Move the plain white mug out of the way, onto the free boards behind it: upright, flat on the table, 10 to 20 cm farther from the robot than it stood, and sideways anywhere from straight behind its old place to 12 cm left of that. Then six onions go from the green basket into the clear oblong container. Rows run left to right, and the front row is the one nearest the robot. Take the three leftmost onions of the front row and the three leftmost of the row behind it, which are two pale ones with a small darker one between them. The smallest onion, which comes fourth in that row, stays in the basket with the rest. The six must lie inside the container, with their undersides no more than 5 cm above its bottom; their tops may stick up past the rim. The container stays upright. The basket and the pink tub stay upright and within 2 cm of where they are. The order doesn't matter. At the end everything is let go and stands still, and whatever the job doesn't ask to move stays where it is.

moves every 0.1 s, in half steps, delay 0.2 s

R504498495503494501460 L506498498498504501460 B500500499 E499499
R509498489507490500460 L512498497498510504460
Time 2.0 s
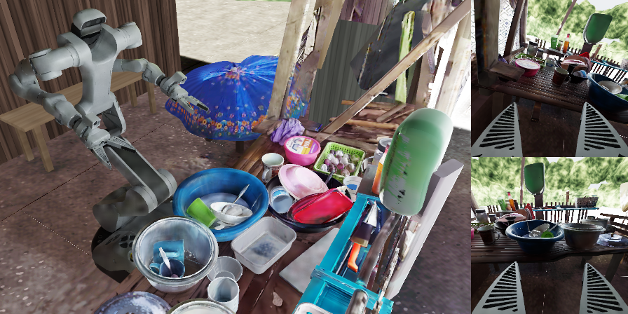C535 R392716560578534448445498416119e268680666 L460719666576537446456469416118e319677747 E500530

R529490475512480499460 L524490489496518508460e567572527
R547488466517470500460 L536486483494526509464e606598535
R577482460515464504461 L546482471499530506473
R595482455513462508484e598628228 L553480464501532504493
R590480458506468513500e592568247 L549478465504526502500e662572528
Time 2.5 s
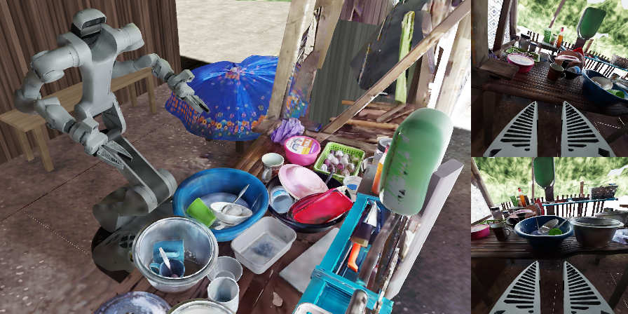C535 R397717556585541466460506408036e276699648 L465719666565541436447464423042e333690752 E500530

R574482459500476517500 L546480471504522499500e642536534
R556486469497484514500 L540490480509518499500
R545486477497488514500 L537490480509516499500
R535494481498490516500e493440365 L549486472513518498500e642476546
R528498474496492519500e496426365 L561486468519520499500e671438568
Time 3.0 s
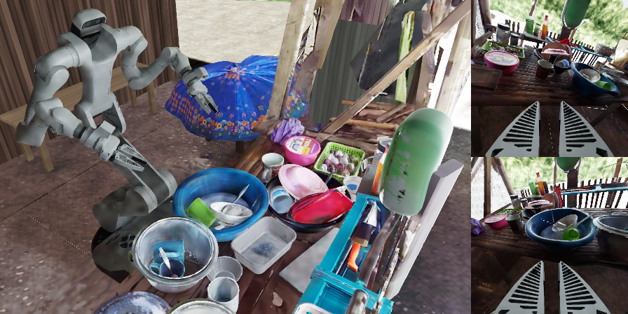C535 R415716550584553489481510402027e294712598 L475716659550545426434465434038e369703757 E500530

R530496470492492524500 L580484465531522496500
R533494473492492527500 L590478458537522494500
R525488469491494530500e541386375 L593472466543516492500e704342505
R518482466490498531500e535360384 L592466476545508491500e671300493
R510476462487502528500 L581462491539496493500
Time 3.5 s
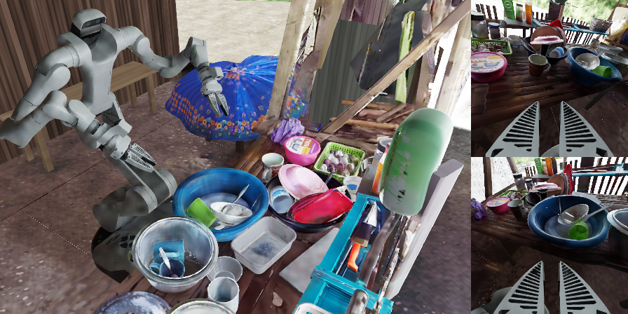C535 R422718550572569497489507401027e298694567 L488715648534562429422476442038e411686765 E500530

R507468457485504525500 L573456504532488493500
R505464465487502523500e553398442 L553460510527486496500
R508452466487504521500e569422456 L548448514521482495500
R510448469488504515500 L542442508513484494500
R516448474488502508500 L530448499506490494500
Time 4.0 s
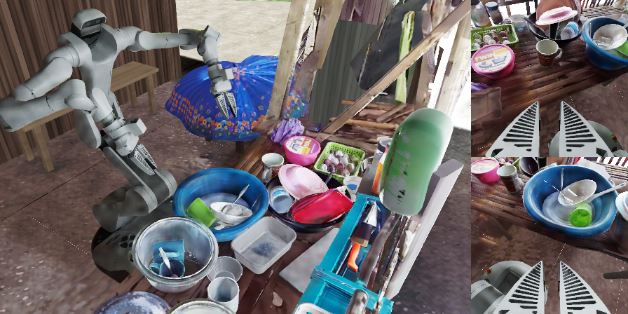C535 R421722549550587495490500401027e308668548 L497715646533582453424493435038e439648759 E500530

R515466487494500502500 L514472495e507478493
R510480493e508482494 L507484496e500480500
R503494498e498486497 L509486499
R502492496 L506494501
R502494499
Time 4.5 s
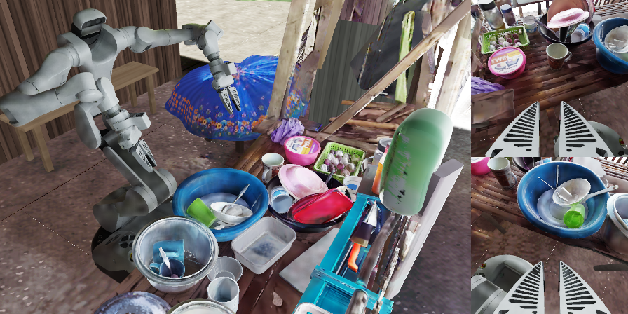C535 R422716546544589490489495401027e317661544 L501709647537583459428498431038e443641755 E500530

hold
hold
hold
hold
B505499500
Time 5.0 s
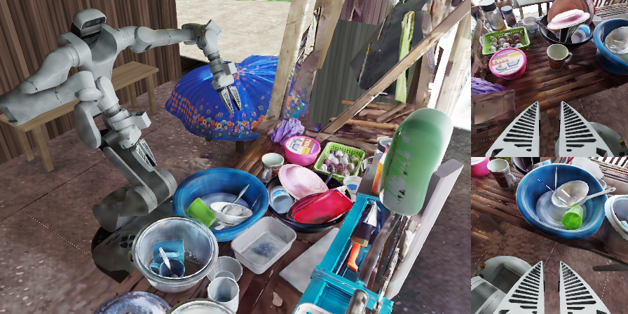C535 R423715545544589490488494401028e316660544 L502708647537583459428498430038e443641755 E500530

B509497500
B514496501
B518494501
B520494501
B521493501
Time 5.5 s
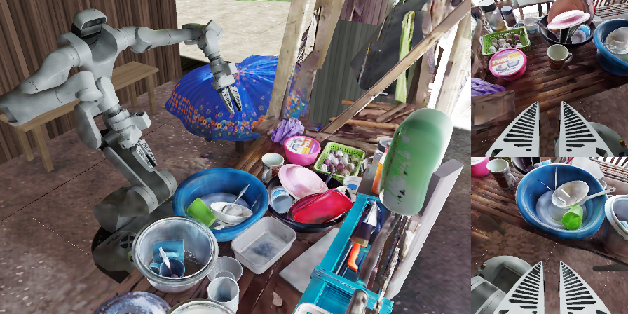C535 R423715544544589490488494401028e317660543 L503708646537583459428498430038e444641754 E500530

B522493501
B522493501
B522493501
B522493501
B522493501
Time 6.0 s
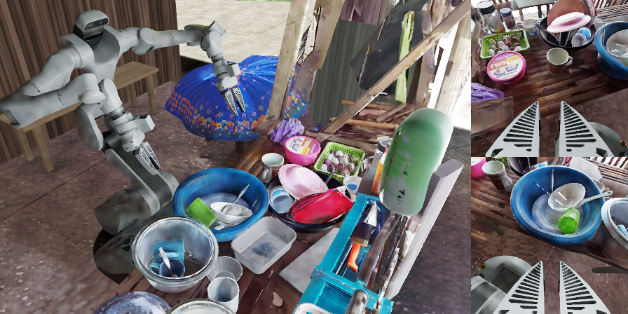C535 R427715540544589490488494401028e321660539 L506708642537583459428498430038e447641750 E500530

B522493501
B522493501
B521493501
B521493501
B521493501
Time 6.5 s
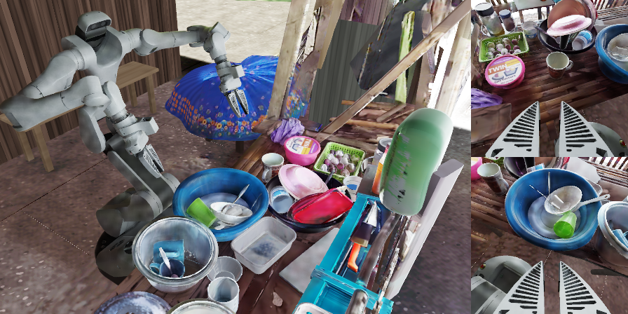C535 R431715535544589490489494401028e325660534 L510708637537583459428498430038e451641745 E500530

B521493501
B522493501
B522493501
B522492501
B522492501
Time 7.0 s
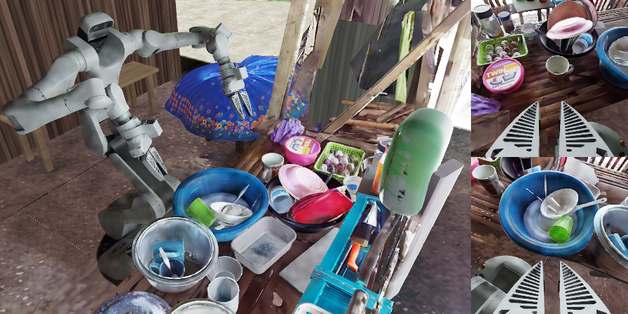C535 R435715531544589490489494401028e329660529 L514708633538583459429498430038e454641741 E500530

B522492501
B522493501
B521493501
B521493501
B521493501
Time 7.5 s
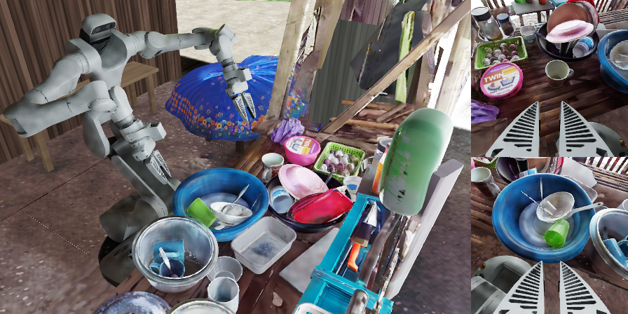C535 R439715526544589490489494401028e333660524 L518708628538583459429498430038e458641736 E500530

B521493501
B522493501
B522493501
B522493501
B522493501
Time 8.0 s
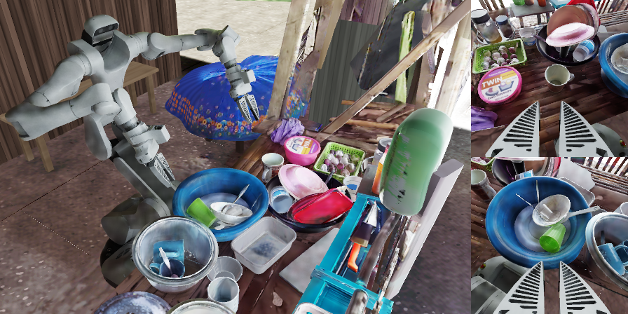C535 R443715521544589490489494401028e337660519 L522708624538583459429498430038e462641731 E500530

B522493501
B521493502
B521493502
B521493501
B521493501
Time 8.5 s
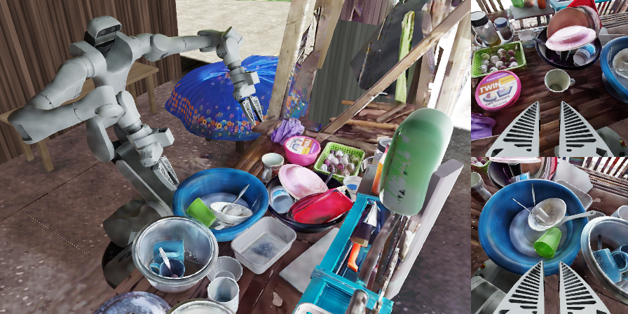C535 R447715517544589490489494401028e341660514 L526708619538583459429498430038e465641727 E500530

B522493501
B522493501
B522493501
B522492501
B522492501
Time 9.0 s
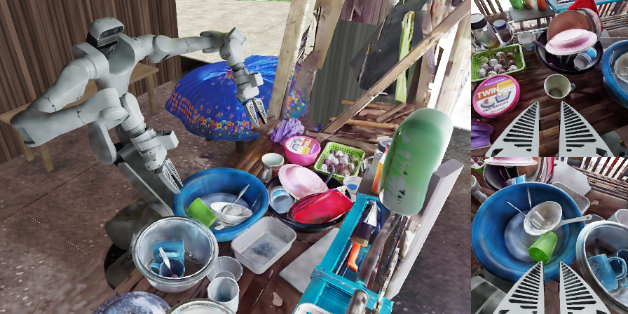C535 R451715512544589490490494401028e345660510 L530708615538583459429498429038e469641722 E500530

B522492501
B522493501
B521493501
B521493501
B521493501
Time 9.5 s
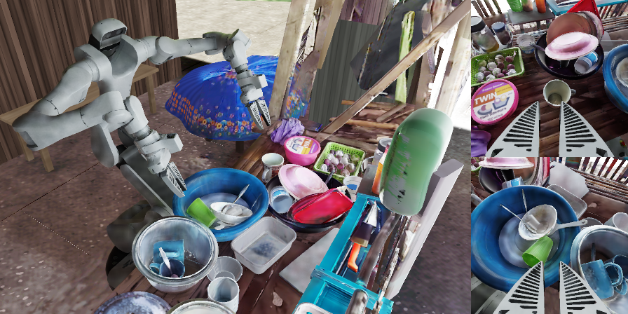C535 R456715508544589490490494401028e349660505 L533708610538583460429498429038e473641718 E500530

B521493501
B522493501
B522493501
B522493501
B522493502
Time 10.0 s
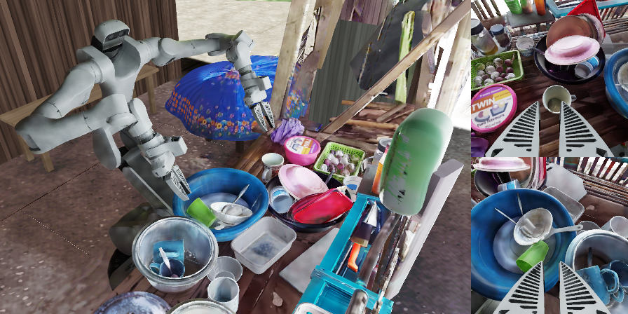C535 R460715503544589490490494401028e353660500 L537708606538583460429498429038e476641713 E500530

B522493502
B521493501
B521493501
B521493501
B522493501
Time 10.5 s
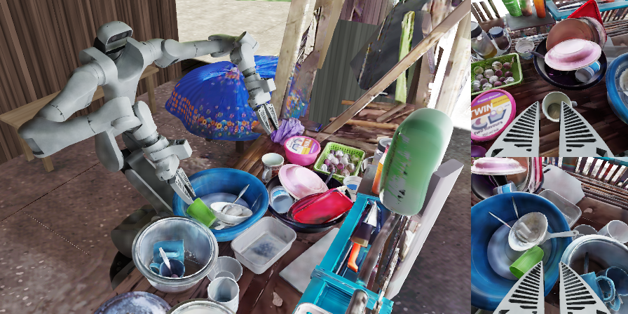C535 R464715499544589491490494401028e357660495 L541708602538583460430498429038e480641709 E500530

B522492501
B522492501
B522492501
B522493501
B521493501
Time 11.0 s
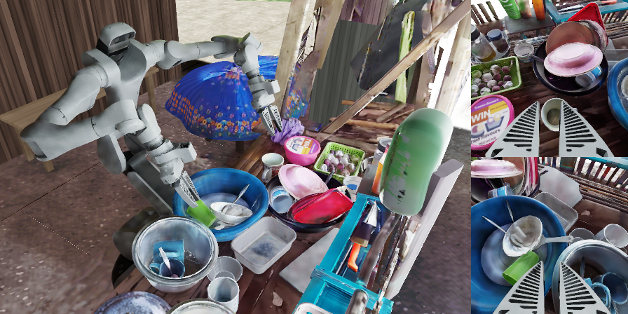C535 R468715494544589491491494401028e361660490 L545708597538583460430498429038e484641704 E500530

B521493501
B521493501
B521493501
B522493501
B522493502
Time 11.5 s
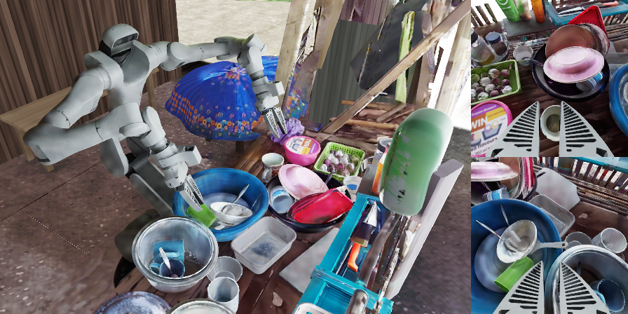C535 R472715489544589491491494401028e365660486 L549708593538583460430498429038e487641700 E500530

B522493501
B522493501
B522493501
B522493501
B522493501
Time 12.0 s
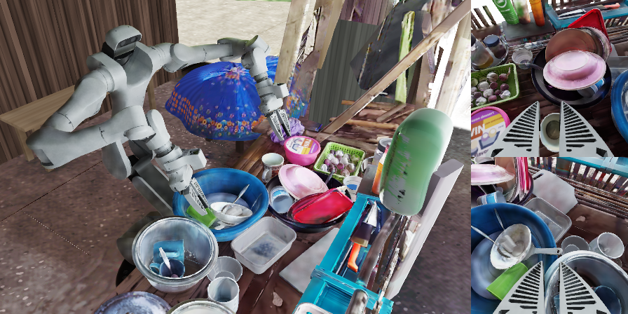C535 R476715485544589491491494401028e370660481 L553708588538583460430498429038e491641695 E500530

B521493501
B521492501
B521492501
B521492501
B522493502
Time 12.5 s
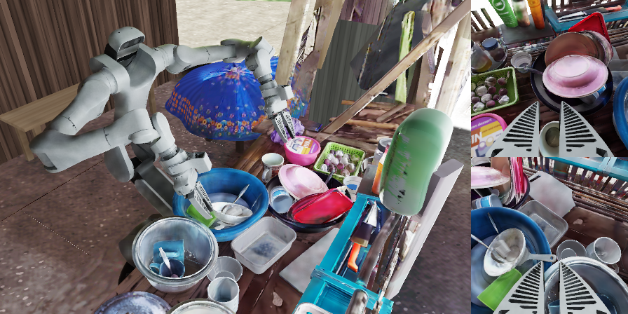C535 R480715480544589491491494401028e374660476 L557708584539583460430498428038e495641691 E500530

B522493502
B522493501
B522493501
B522493501
B521493501
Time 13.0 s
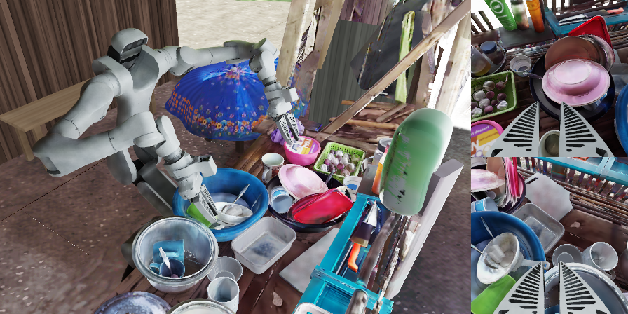C535 R484715476544589491491494401028e378660471 L561708580539583460430498428038e498641686 E500530

B521493501
B521493501
B521493501
B522493501
B522493501
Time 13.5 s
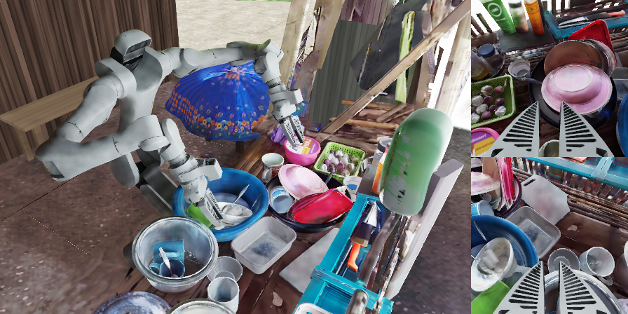C535 R488715471544589491492494401028e382660467 L565708575539583460431498428038e502641682 E500530

B522493501
B522493501
B522492501
B521492501
B521492501
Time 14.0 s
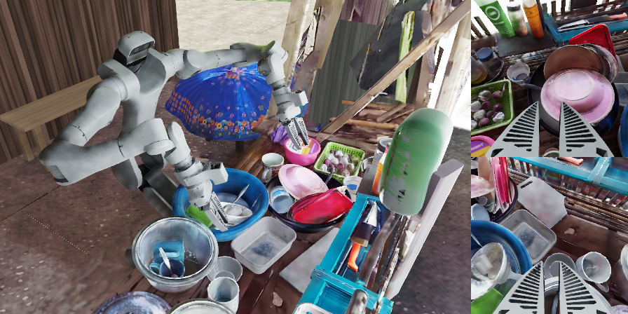C535 R493715467544589491492494401028e386660462 L569708571539583460431498428038e506641677 E500530

B521493502
B522493501
B522493501
B522493501
B522493501
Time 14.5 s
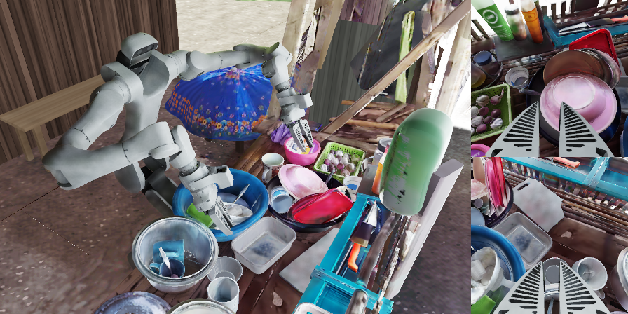C535 R497715462544589491492494400028e391660457 L572708567539583460431498428038e509641673 E500530

B522493501
B521493501
B517494501
B512496501
B507497501
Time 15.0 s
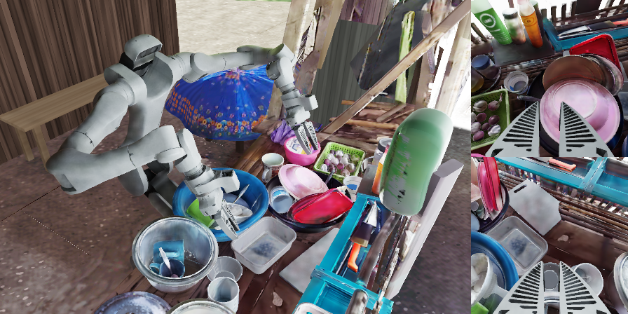C535 R501715458545589491492494400028e395660453 L577708562539583460431498428038e513641669 E500530

hold
hold
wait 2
R494508490500504504500
R486514481500506507500
R474526462501514516500
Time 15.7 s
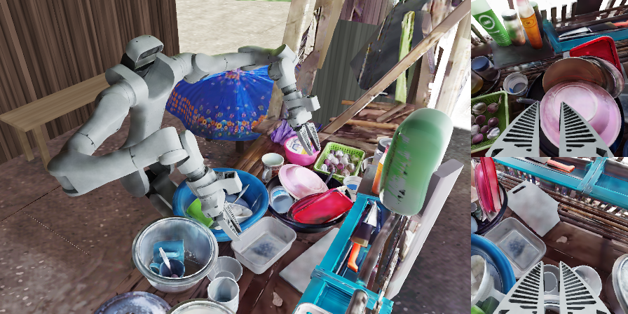C535 R502716456544589491492494400028e396660451 L578708561539583460431498428038e514641667 E500530

R461544449502520522500e509468492
R471538438501524521500
R479530435499524517500
R491518451498518513500
R501506467499512506500
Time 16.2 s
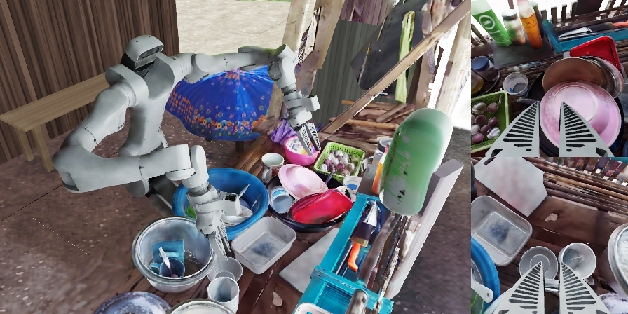C535 R492729447525596489479494402028e398656450 L578708561539583460431498428038e514641667 E500530

R506496482498506501500
R501500494
R503496498
hold
hold
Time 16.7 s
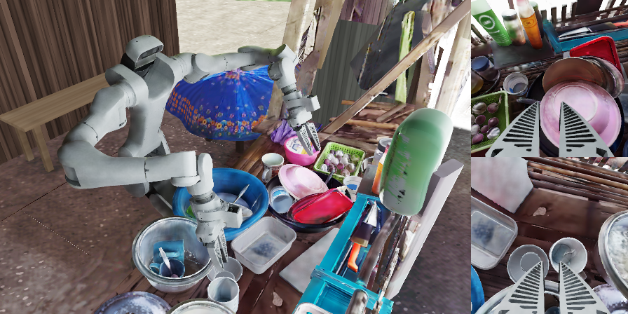C535 R491731442519597487473492404028e401652449 L578708561539583460431498428038e514641667 E500530

hold
R503512498
R507524496
R508548495
R511562495e504508502
R509564499e504504502
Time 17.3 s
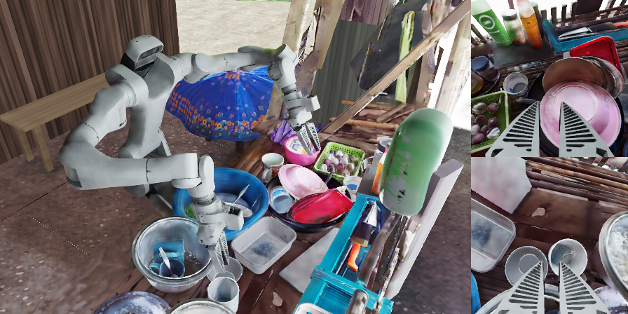C535 R492734441519597486472492404028e401653449 L578708561539583460431498428038e514641667 E500530

R517540494
R515532493
R504536500
R501522502
R499510503
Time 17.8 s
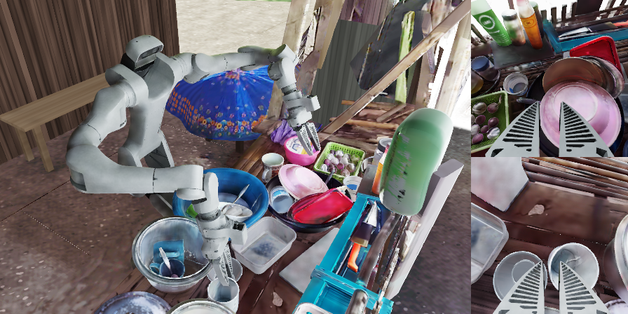C535 R494746439519597486472492404028e403655450 L578708561539583460431498428038e514641667 E500530

R498504501502500499473
R498504501502500499473
R500500500500502500490
R500500500500500500495
R500502500500500500495
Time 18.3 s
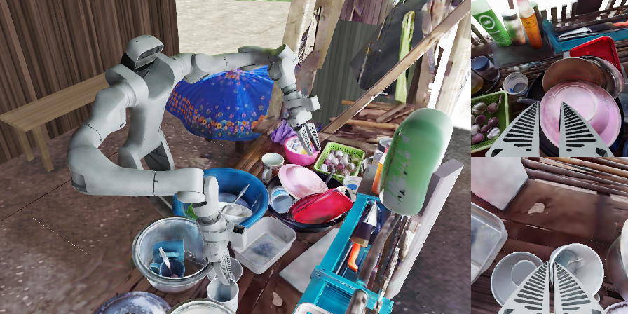C535 R494748439519597487472492404006e403656450 L578708561539583460431498428038e514641667 E500530

R498502501500500500495
Re499490498
Re499490498
hold
hold
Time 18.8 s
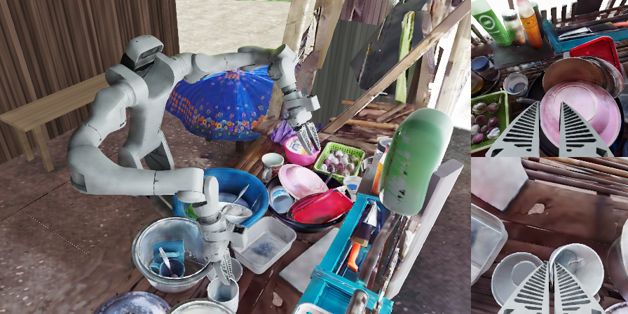C535 R495748439520597487472493404006e403656450 L578708561539583460431498428038e514641667 E500530

hold
R504486500
R511474498
R545466489
R571466482
R596474480e597476508
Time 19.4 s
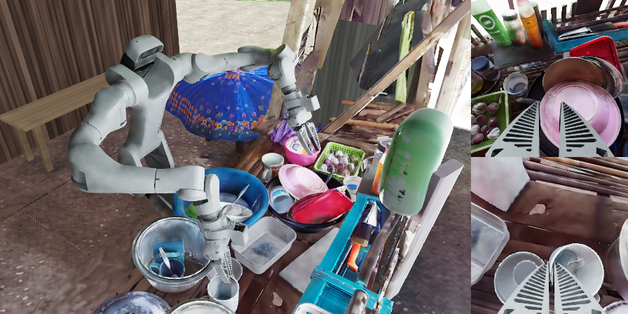C535 R496746439519597487472493404006e406654450 L578708561539583460431498428038e514641667 E500530

R607484483e609476517
R616482478
R613486481
R594498489
R581502494
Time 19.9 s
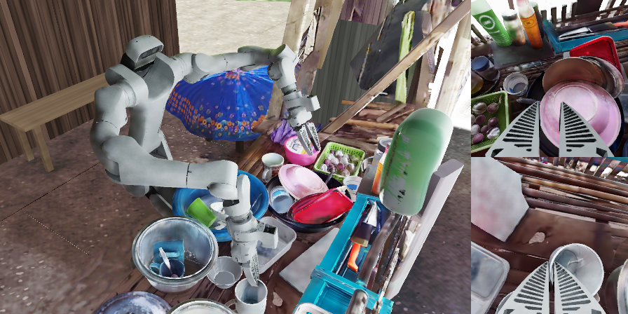C535 R518743433519597487472492404006e427651454 L578708561539583460431498428038e514641667 E500530

R552512501
R529518501e530490519
R513518499e511488507
R518498496
R514496500
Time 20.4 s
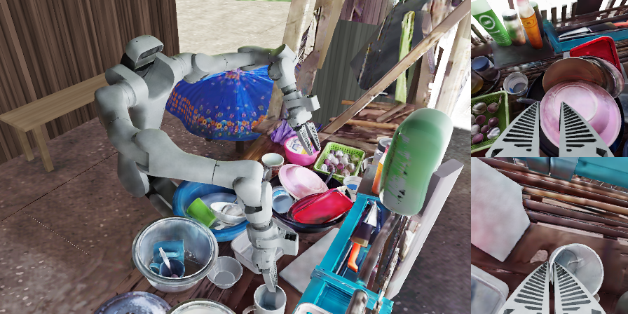C535 R529748432518598487472492404006e443651462 L578708561539583460431498428038e514641667 E500530

R509500499
R506500499500500500523
R504498500500500500523e502490499
R502498499500500500518e498490497
R512490500
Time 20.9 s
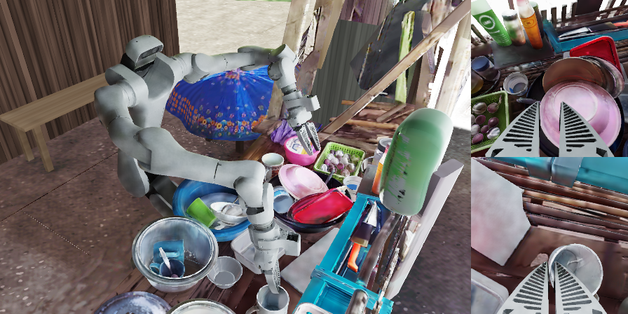C535 R531749432518597487472492404017e444650462 L578708561539583460431498428038e514641667 E500530

R510492501
R504496500
hold
hold
hold
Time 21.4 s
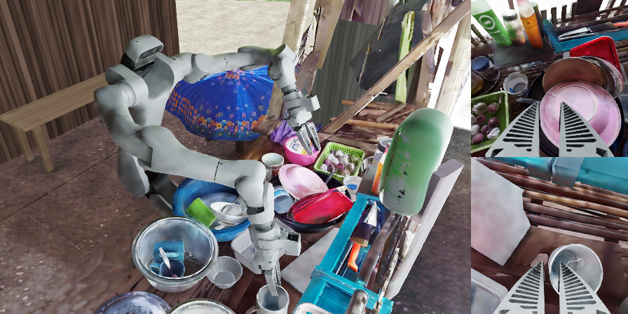C535 R531748432519597487472492404027e444649462 L578708561539583460431498428038e514641667 E500530

hold
hold
R498488501 L507502507503498501500
R495474503 L517506516
R484446505 L537508536510496501500
R478420507 L553516554515492502500e515482486
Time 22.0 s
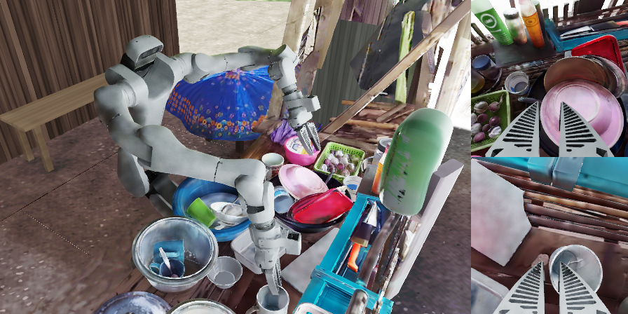C535 R531747432519597487472493404027e443648461 L579709562539584462432498427038e515640666 E500530

R453416496497498492500e415450449 L565514568515490502500e516478483
R429422485496496486500e372454438 L581502581515488498500
R405432467494496483500 L571524592518488503500
R395440464495496480500 L560538593516488507500
R395450464495496480500 L551542593512486509500e508488490
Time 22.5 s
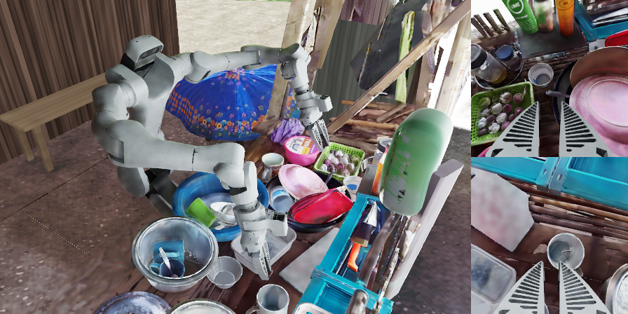C535 R521730433524596487475493403027e426640453 L593715580540589477438507422038e518638664 E500530

R404454470496496482500 L540550595511486510500e506482494
R434468480497498488500 L539538598508484509500
R454478486500500493500 L529548600506484510500
R479488492 L525552597505484509500
R492494495 L520562596505484511500
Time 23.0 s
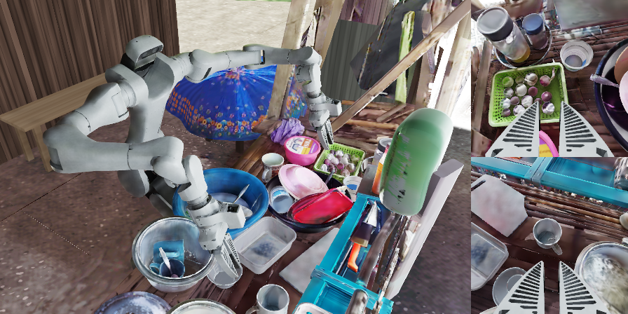C535 R500720427538591485477493403027e393641449 L603728604533594492447511416038e520637661 E500530

L509574572505488511500
L509568541501492506500
L503558512
Re494486501 L498544504
Re494486501 L498520497
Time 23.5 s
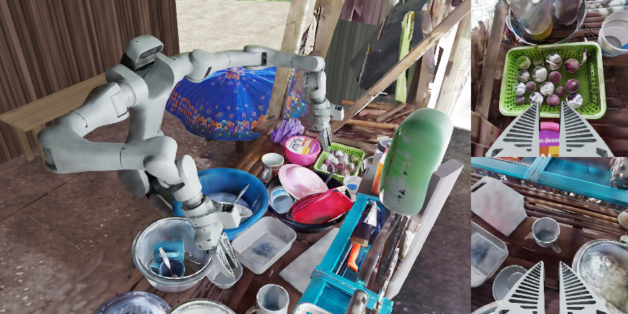C535 R498719426539591485477494403027e390641450 L607744622527596498455511411038e521638660 E500530

R511484495 L499508498
hold
R492514503
R494508501
hold
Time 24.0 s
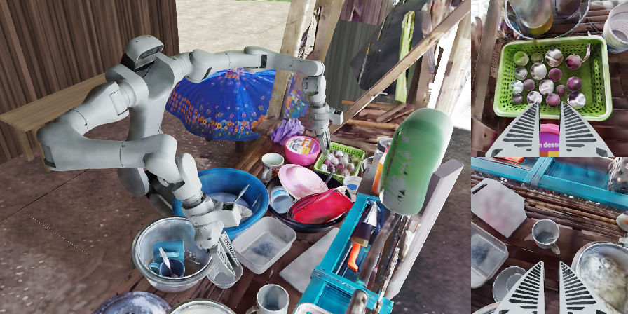C535 R498719426539591484477493403027e390640450 L607748622527596498455511411038e521639659 E500530

hold
hold
hold
L499514498
L500526496
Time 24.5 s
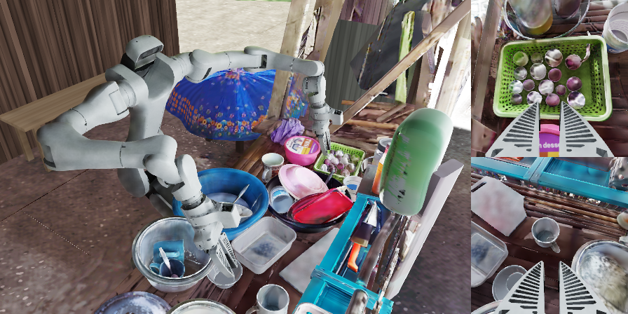C535 R498719426539591485477493403027e390640450 L607748622527596498455511411038e521639659 E500530

L497538495
L497540495500498500500
L501540497
L503536498
L506532499
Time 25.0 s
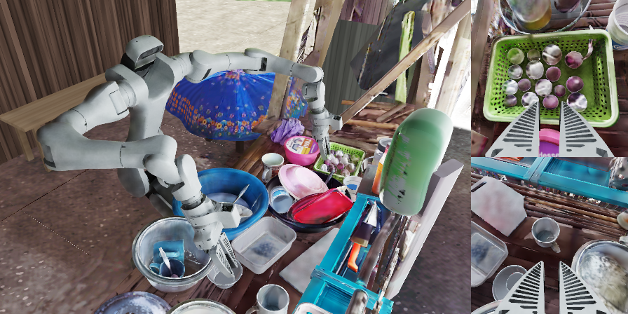C535 R498719426539591485477493403027e390640450 L608755621527596498456511411038e522642658 E500530

L506528499
L505524497
L505520497
L502512499
L499504498
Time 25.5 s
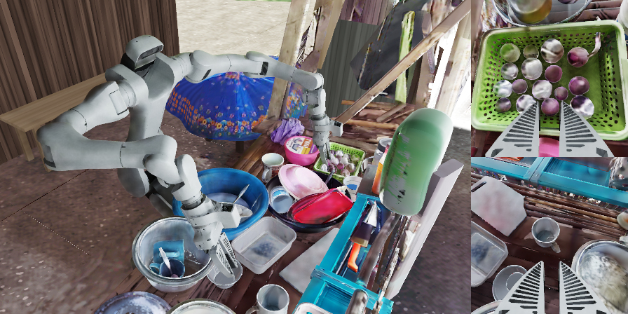C535 R498719426539591485477493403027e390640450 L609762621527596498456511411038e523645656 E500530

L499500498500500500495
L499500498500500500495
L499500498500500500494
L499500498500500500494
L499500498500500500495
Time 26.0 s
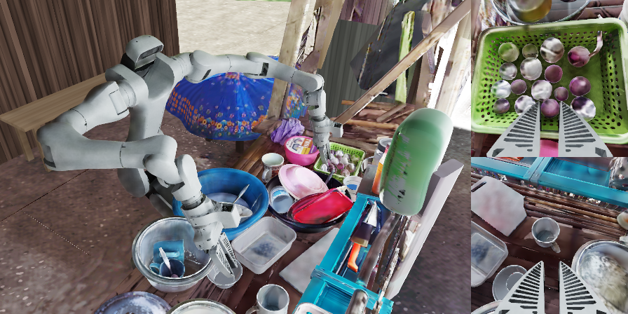C535 R498719426539591485477493403027e390640450 L609763621527596498456511411033e524645655 E500530

L499500498500500500495
L500500500499500498507
hold
Le502490499
Le503490498
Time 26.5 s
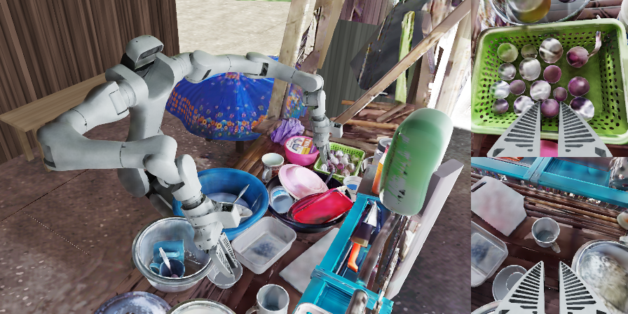C535 R498719426539591485477493403027e390640450 L609763620528596498456511411032e524645656 E500530

L501496502
hold
hold
hold
hold
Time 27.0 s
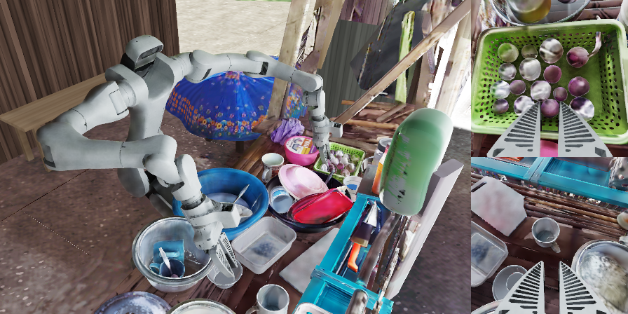C535 R498719426539591485477493403027e390640450 L609763620528596498456511411032e524644656 E500530

hold
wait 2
L500484500
L497470499
L493440500
L490420499
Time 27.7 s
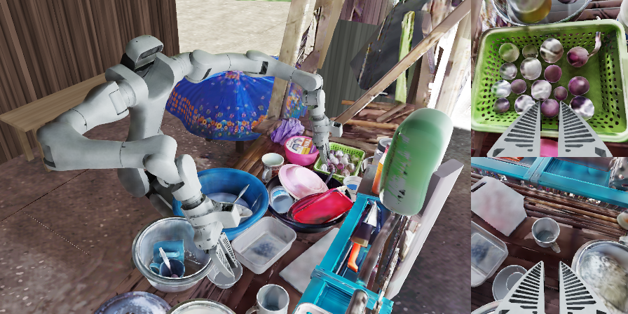C535 R498719426539591485477493403027e390640450 L609762620528596498456511411032e523643656 E500530

L487408475502504499500
L481406451501506497500
L477402425500508496500
L476402416501508494500
L477410413501508494500
